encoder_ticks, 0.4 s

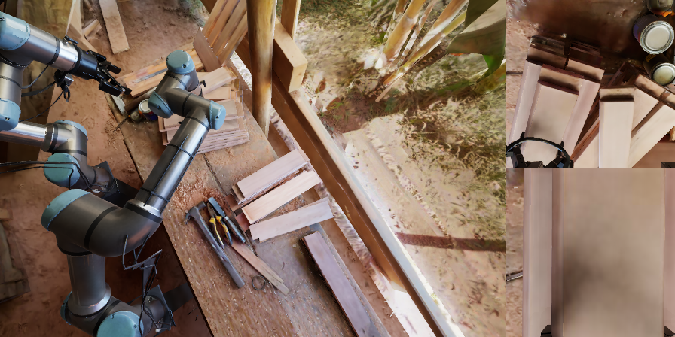R joints 126 -47 50 -92 -90 55, 551 259 189, 0 0 -100, 32 95 0, 73. L joints 73 -126 113 -103 -82 -16, 375 367 402, 46 1 -89, 0 100 0, 88. Camera 481 -303 1100, 15 27 -95, 87 -50 0
3485,1511,2612,1000,1022,2669,73,2874,615,3332,872,1119,1870,88

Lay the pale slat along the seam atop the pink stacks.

3486,1515,2622,986,1021,2670,33,2874,615,3332,872,1119,1870,88
